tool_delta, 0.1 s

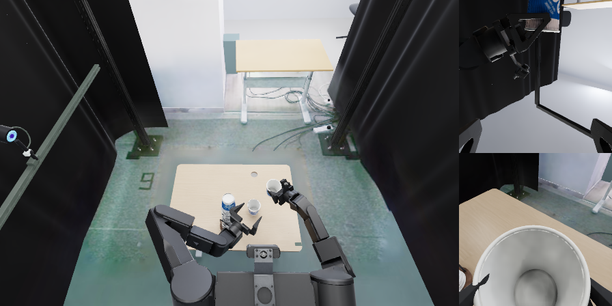R 214 1125 648, -57 40 72, 78 -1 62, 72. L 78 1037 477, 66 0 75, -75 -1 66, 98. Camera 1416, -2 78 62, 100 2 0

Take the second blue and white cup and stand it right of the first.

R464503512500496501498 L502500493499500499502
